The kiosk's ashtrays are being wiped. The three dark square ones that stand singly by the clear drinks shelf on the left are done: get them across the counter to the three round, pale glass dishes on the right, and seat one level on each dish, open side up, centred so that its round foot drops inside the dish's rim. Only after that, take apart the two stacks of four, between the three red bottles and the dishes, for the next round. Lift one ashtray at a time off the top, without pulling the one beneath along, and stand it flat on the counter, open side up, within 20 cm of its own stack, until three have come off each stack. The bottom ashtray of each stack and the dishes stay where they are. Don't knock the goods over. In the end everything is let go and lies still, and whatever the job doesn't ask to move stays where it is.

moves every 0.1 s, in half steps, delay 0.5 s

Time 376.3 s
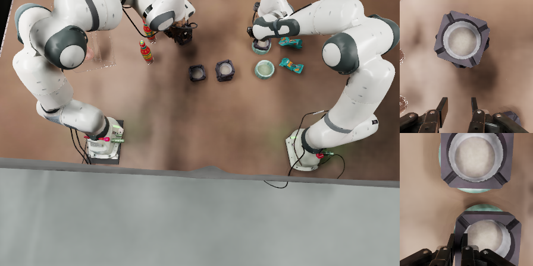C580 R575794433501600500597499478012e617659346 L469770421500600506599501489036e392648344

R490416477 L495500524489514499500
R450406462499496501500 L500504503489510499500
R415408442496492498500 L502504493490508501500
R375426418493486498500 L499502490490506501500
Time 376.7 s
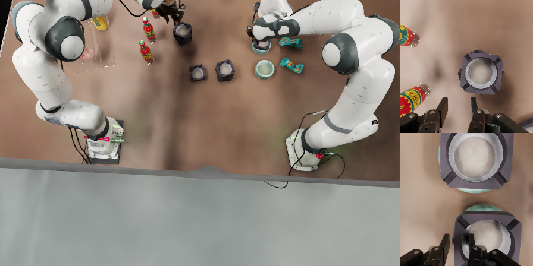C580 R575794433501600500597499477033e617658345 L460761440500600506595502469036e389651350

R353446406493484498500 L501500489492506500500
R345462403493480498500 L502500490493504498500
R348474406494478497500 L503500492494502497500
R352480413494476497500 L503502494
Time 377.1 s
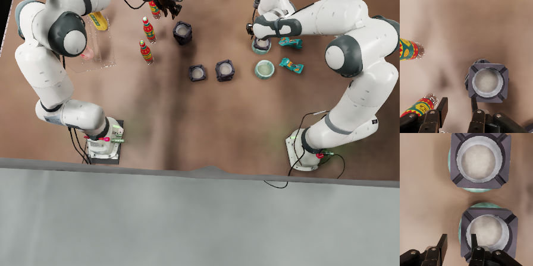C580 R572786433500600503598500479035e617656342 L459761446500600504593501464036e389653354

R353486417496474496500
R350494420495474494500
R347502423495474494500
R343506424493474495500
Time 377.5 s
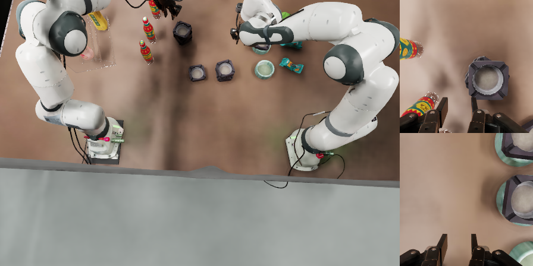C580 R548780420499600502599501488035e612653336 L459761445500600502592501462036e389654354

R340510426493476495500
R344510431493478495500
R346510434496480496500
R367510445496486496500
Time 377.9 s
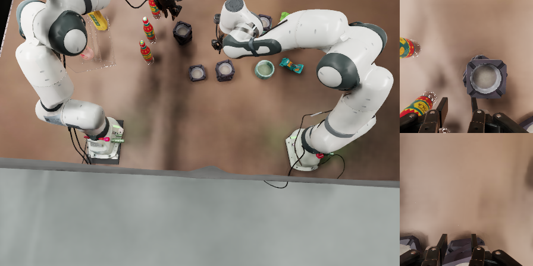C580 R525778405499600503600501502035e605654333 L459761444501600500592499462036e389654355

R385508456496490496500
R429504478495496494500
R463500498495498494500
R488496511495500494500
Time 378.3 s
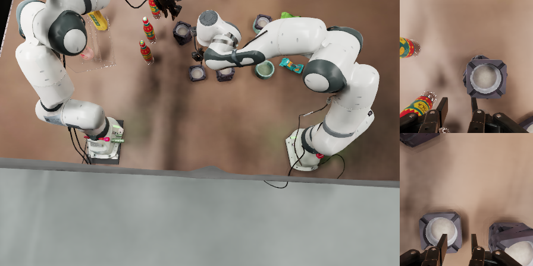C580 R501779392499600502599501515035e595660334 L459761444501600500592499462036e388654355

R501494513496502496500
R502492509494500497500
R504492504494500497500
R503494503494500497500
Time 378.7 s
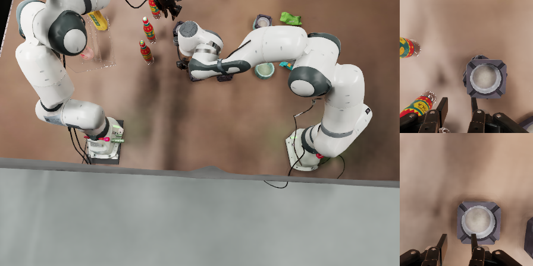C580 R485781383499600502598501521035e586667333 L459761444501600500592499462036e388654355

hold
hold
R499502496
R499502496
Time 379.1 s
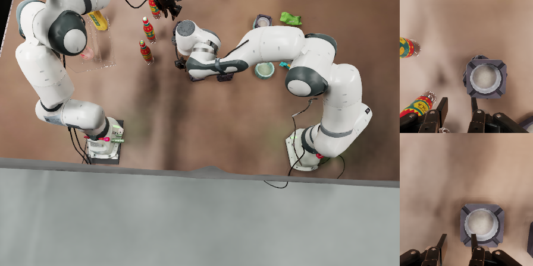C580 R484781385500600502598500521035e585669334 L459761444501600500592499462036e388654355

hold
hold
hold
hold
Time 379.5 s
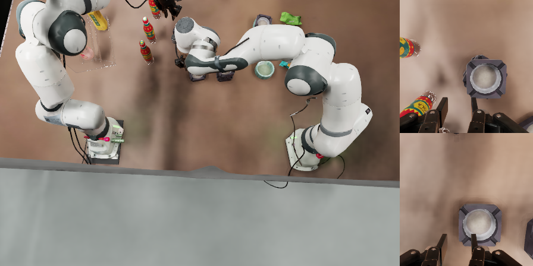C580 R484780385501600500598499520035e585670335 L459761444501600500592499462036e388654355

hold
hold
R501524499 L508510503
R503548500 L517520507
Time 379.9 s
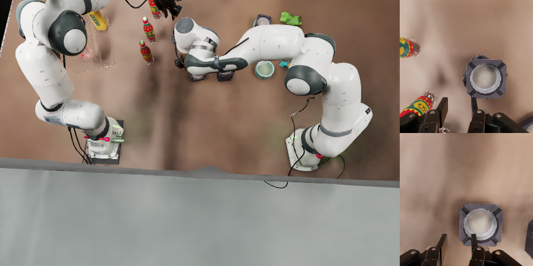C580 R484781385501600500598499521035e584671336 L459761444501600500592499462036e389654355

R503574500 L529534509
R500590503501502501500 L539546513
R498586507 L534540517
R497574508506504503500 L524530521
R495554510507502502500 L514518522
R494540511507502502500 L506508522
R494524511508502503500 L505504520
R491514511508502503500 L503504516
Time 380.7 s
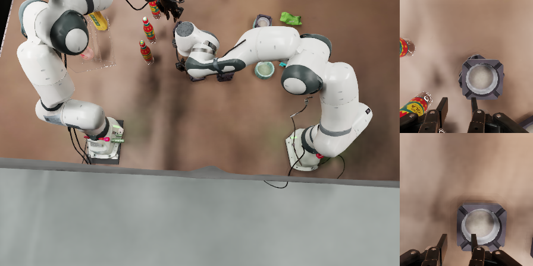C580 R485789384502600497598499521035e583674337 L462764443501600499592498461036e389655356

R492508512510502502500 L505504509
R494504511510502502500 L504504504
R494504511510502502500
R494504511508502500500
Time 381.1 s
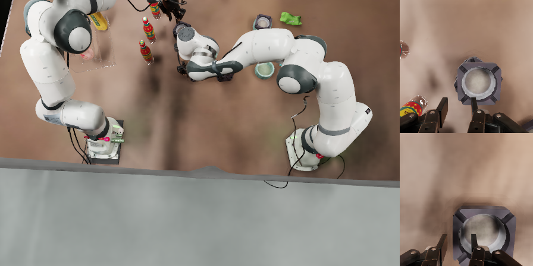C580 R486798384502600496598499520035e581677339 L464766444501600499592498462036e391657358

R495506507507502502465
R497506503506502500465
R499504501503502500467
R503504500500500500477
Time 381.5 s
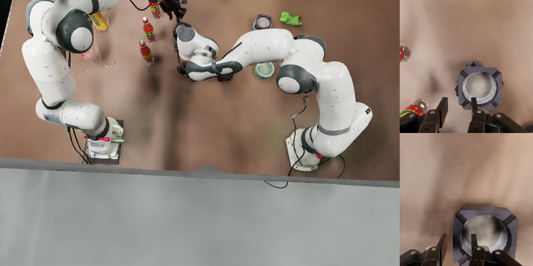C580 R485798384501600496598499520035e581678339 L464767446501600501592499462036e391658359

R506502497500500500486
R510502496500500500489
R515490492500500500489
R522480488500500500489
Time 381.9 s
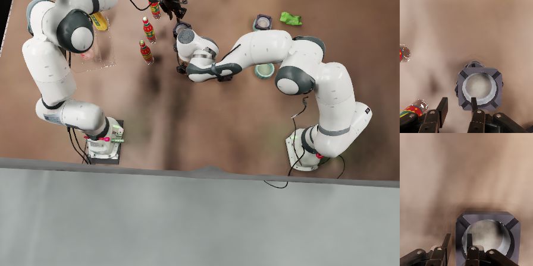C580 R484799385501600500598499519019e580678338 L464767446501600501592499462036e391658359

R522460488
R523442490
R517418495
R514404495
R516422491
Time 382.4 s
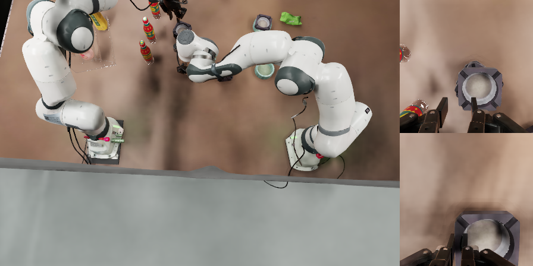C580 R484799385501600500598499519012e580678338 L464767446501600501592499462036e391658359

R519446485493500495490
R519470480492500497490
R519484480492500497490
R518488478492500497490
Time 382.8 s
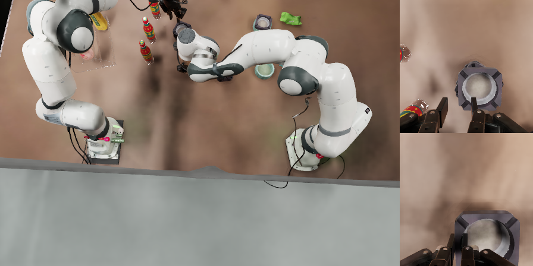C580 R484794386499600502598500519012e582675337 L464767446501600501592499462036e391658359

R517486480492500497490
R515484484492500497490
R511484488
R506488495
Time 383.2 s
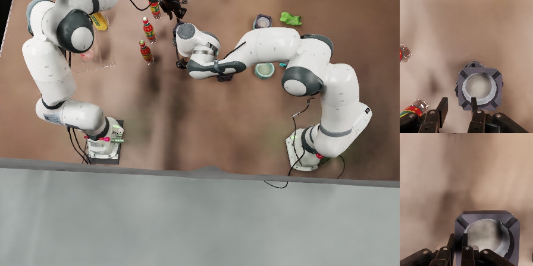C580 R484787387499600504598500519012e583672335 L464767446501600501592499462036e391658359

R503496497
hold
R500506500
R499504501
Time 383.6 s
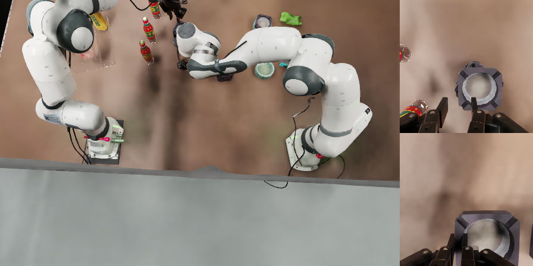C580 R486786385501600501598499518012e584671335 L464767446501600501592499462036e391658359

R497502503
R496502504
R496502504
R496502504
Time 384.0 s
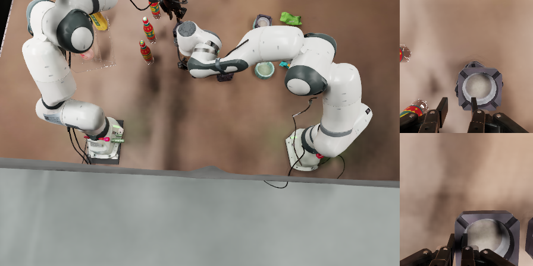C580 R487785384501600500598499519012e585670335 L464767446501600501592499462036e391658359

R496502504
R496502504
R508482503
R522464504
R555434504
R591408502
R632402497
R663406493
R685428487
R695450483
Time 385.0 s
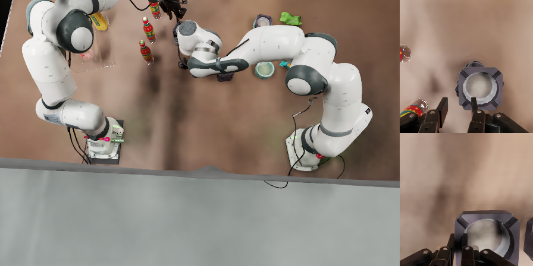C580 R487783385501600500598499519012e586668335 L464767446501600501592500462036e391658359

R695472483
R692488486
R688502487506500503490
R686510491507500505490
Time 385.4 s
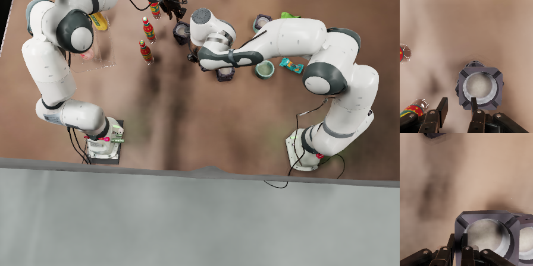C580 R502771388500600499598500519012e597657331 L464767446501600501592500462036e391658359

R682520492507500505490
R679526495507498505490
R666534496507498502490
R656540497507498502490
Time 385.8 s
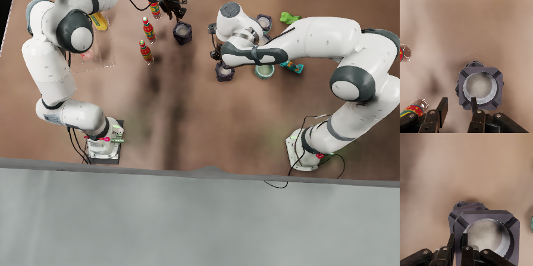C580 R529767388502600497598498519012e610646322 L464767446501600501592500462036e391658359

R626540497508500503490
R603538498507500505490
R561520499507498505490
R530504500506498503490
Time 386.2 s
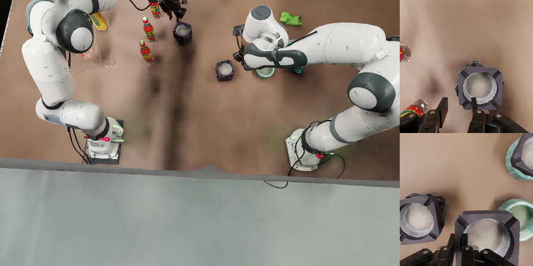C580 R556771388502600497598499519012e620641313 L464767446501600501592500462036e391658359

R506492503506498503490
R494488505507498502490
R494488505507498502490
R494490505506498503490
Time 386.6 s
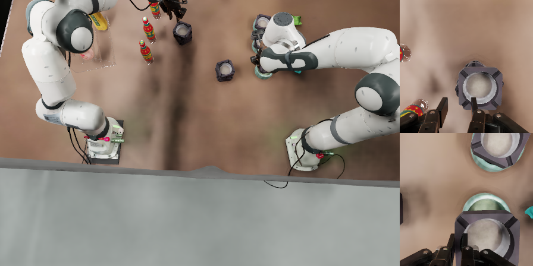C580 R576779388502600497598498518012e624639310 L464767446501600501592500462036e391658359

R497492503506498503490
R497494500
hold
hold
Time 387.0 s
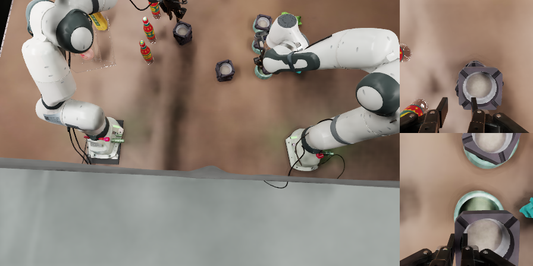C580 R579780387502600497598499519012e625639309 L464767446501600501592500462036e391658359

hold
hold
hold
hold
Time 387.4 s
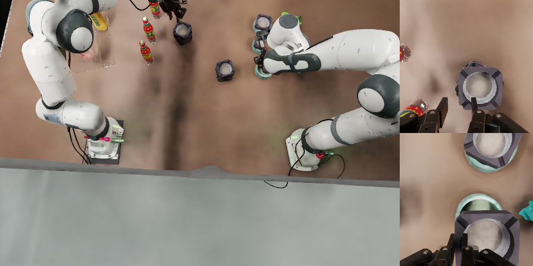C580 R579779388501600500598499520012e626639308 L464767446501600501592500462036e391658359

R493524517
R490546531
R491566532
R494582532
R499578528
R500568527
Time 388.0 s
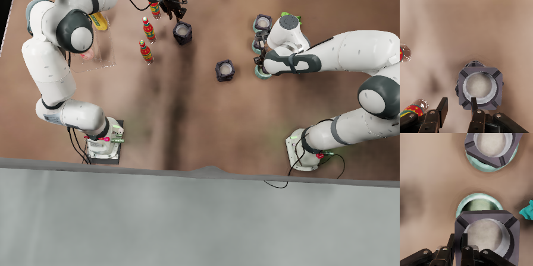C580 R578778388500600500598500520012e626639308 L464767446501600501592500462036e391658359

R502552520
R503540516
R505526514
R503518516
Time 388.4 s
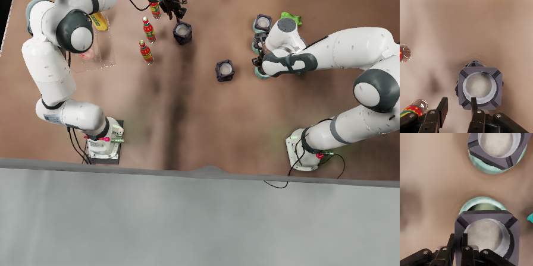C580 R577785389499600501598501520012e624640313 L464767446501600501592499462036e391658359

R503512516
R503512516500504494490
R503512516500504494490
R503512516
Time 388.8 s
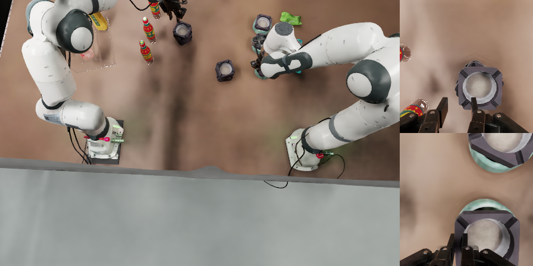C580 R577792389499600500598501521012e622642319 L464767446501600501592499462036e391658359

R504510513500502497524
R501508510499502499524
R504494499499502499524
R508480488499500499515
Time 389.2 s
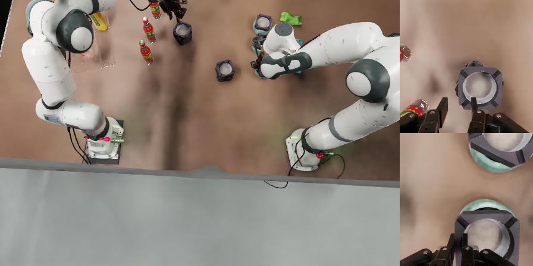C580 R577792390499600500598501521012e621642320 L464767446501600501592499462036e391658359

R512452486499500499506
R516426488
R540392499
R560368510
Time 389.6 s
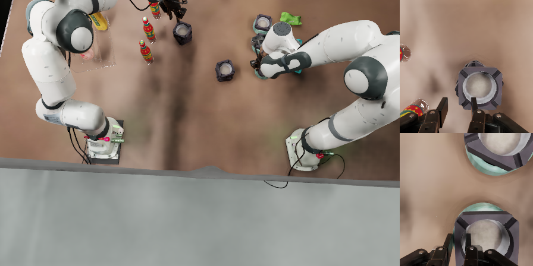C580 R578793391500600500598500519025e621643322 L464767446501600501592499462036e391658359

R592366519
R613372524
R624392521
R622408516496496504500
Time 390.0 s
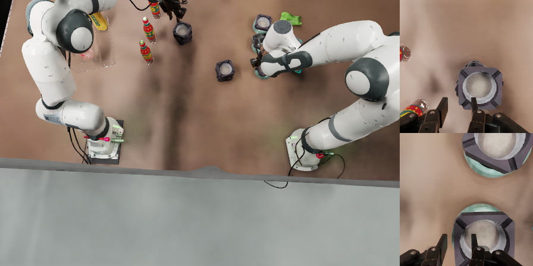C580 R578790392501600501598499519036e622642319 L464767446501600501592499462036e391658359

R602430508497496506500
R583444503497494506500
R544462492495494507500
R515476484494494505500
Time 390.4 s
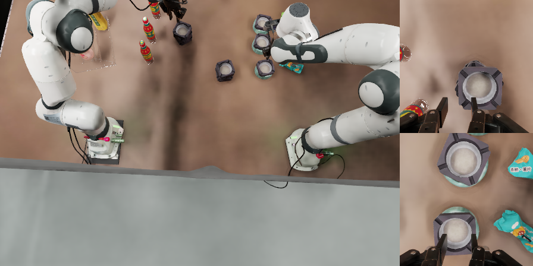C580 R591773399503600502598497517036e628638308 L464767446501600501592499462036e391658359

R495484480494494505500
R488488478497494506500
R488490478497494506500
R488490478497494506500
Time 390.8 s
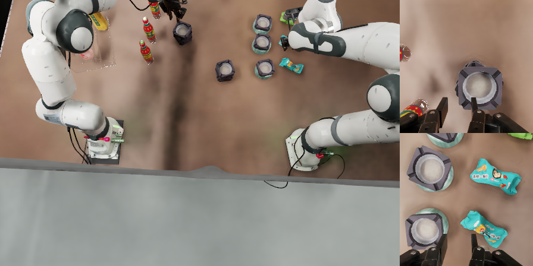C580 R609763405503600502599497517036e632637302 L464767446501600501592499462036e391658359

R490490480497496506500
R492492483
R496494487
R500500492
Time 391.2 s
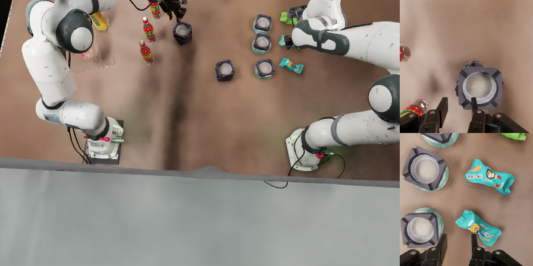C580 R611762405503600501598497517036e633637301 L464767446501600501592499462036e391658359

R502502496
R501504499
hold
R500502503
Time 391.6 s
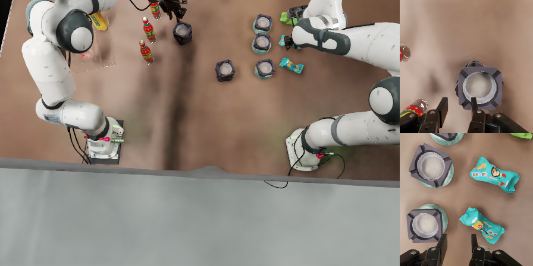C580 R610760403501600500598499519036e633637300 L464767446501600501592499462036e391658359

R500502506
R500500506
R500500506
R500500506
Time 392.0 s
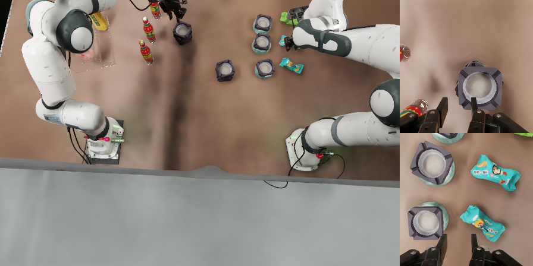C580 R610760402500600500598500519036e633637299 L464767446501600501592499462036e391658359

R500500506
R500500506
R500500506 L500526500
R500500506 L499550501
R500500506 L499574501
R500500506 L496590504
R501502504 L493582507
R500502503 L491570508
L492550510504500504500
L492534510505500506500
L494518511505500506500
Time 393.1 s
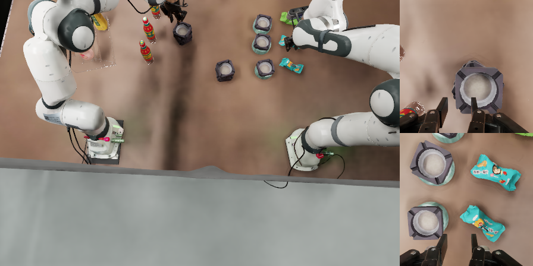C580 R610760402500600500598500519036e633637299 L465773445502600500592498462036e392660361

L495508510505500506500
L495504510505500506500
L495502510505500506500
L494502508505500506500
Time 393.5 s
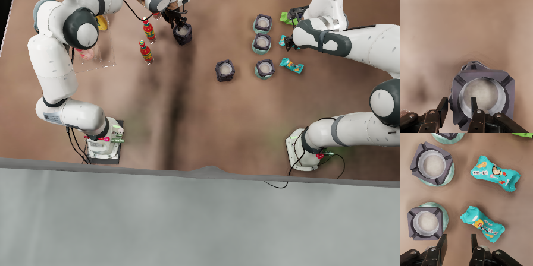C580 R610760402500600500598500519036e633637299 L465784445503600498592496461036e392664365

L497502506505498506500
L498500504504498504465
L500500503503498503465
L500498503500498500468
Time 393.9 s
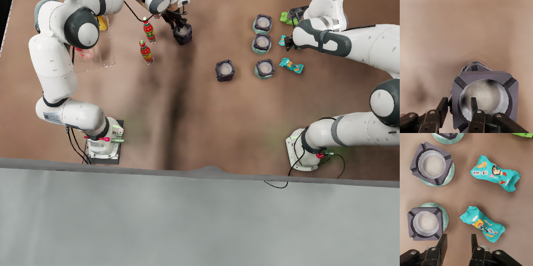C580 R610760402500600500598500519036e633637299 L464785445503600498592496461036e392664365

L499496501500498500478
L497498497500498500487
L495498494499500501488
L492492488499500501488
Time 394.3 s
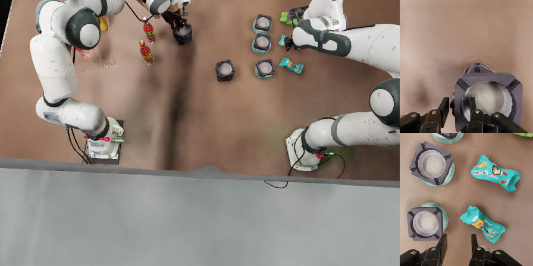C580 R610761402500600500598500519036e633637299 L464786446501600501592500461027e393665365

L487486482
L487474482
L485462481
L488438484
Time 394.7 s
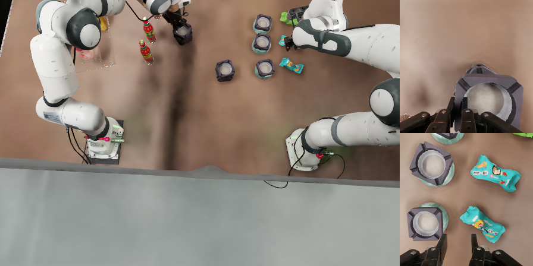C580 R610761402500600500598500519036e633637299 L464786446501600501592500461012e394664365

L490418482
L490430480
L493450477494500500490
L496472477493502498490
L496490474492502500490
L496496474490502498490
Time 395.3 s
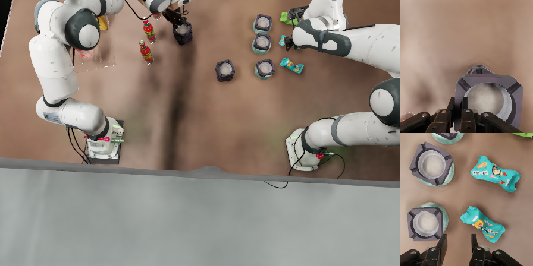C580 R610761402500600500598500519036e633637299 L464782447500600503592501462012e393663363

L496496474492502500490
L495496480493502498490
L494494487
L493494493
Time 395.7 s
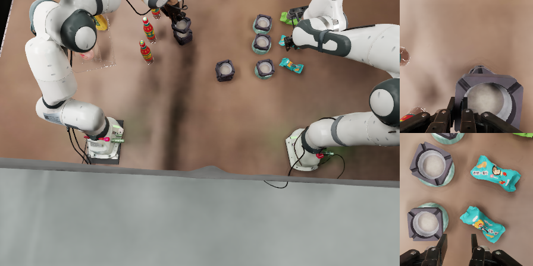C580 R610761402500600500598500519036e633637299 L463774448500600504593502462012e392660361

L494494497
L497496500
hold
hold
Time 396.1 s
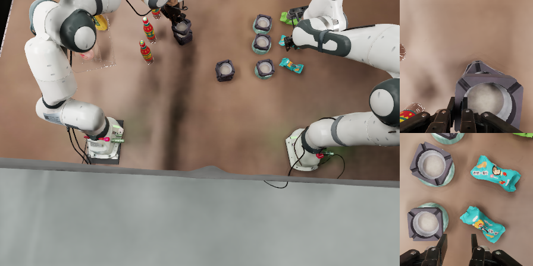C580 R610761402500600500598500519036e633637299 L463775445500600501593500462012e392660360

hold
hold
L500498476500508500490
L500496452500514500490
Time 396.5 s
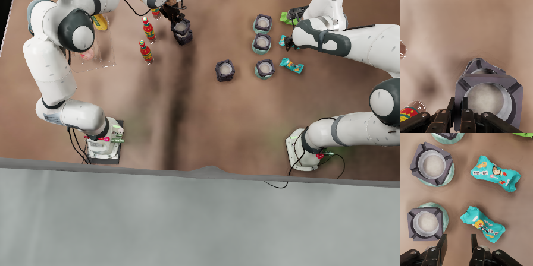C580 R610761402500600500598500519036e633637299 L462774444501600500592500462012e391659360

L492504408500532500490
L482512376501546499490
L469542364504554499490
L456570362506556497490
L451584383506548497490
L451588404506538497490
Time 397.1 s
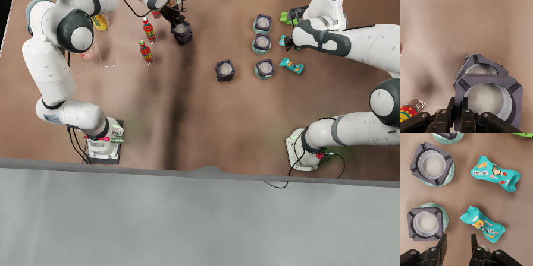C580 R610761402500600500598500519036e633637299 L463774440500600499590500457012e391657358

L464578439506526497490
L478566466507518496490
L492550491507510496490
L501542507507506496490
